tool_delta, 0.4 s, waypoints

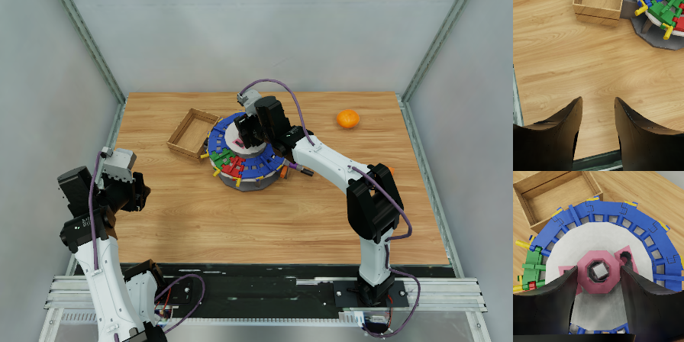R -42 765 586, -55 50 67, 77 0 64, 50. L -324 724 371, 20 54 82, 97 1 -25, 39. Camera 941, -2 86 50, 100 2 0

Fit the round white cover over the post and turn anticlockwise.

R494502503499500501484 L500500500500500500501
